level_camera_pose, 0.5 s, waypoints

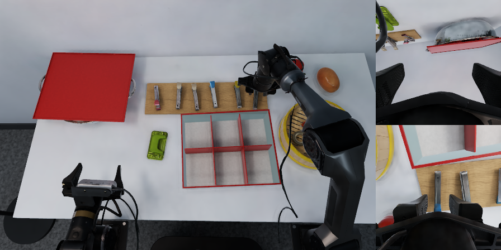R 188 785 442, 2 99 15, -99 0 13, 39. L -282 709 168, -1 37 93, -99 -12 4, 100. Camera 854, -5 92 38, 100 5 0
R547696360502599515401500513039 L430677292499537593401488504100

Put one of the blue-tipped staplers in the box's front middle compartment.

R547705360501599514401499514038
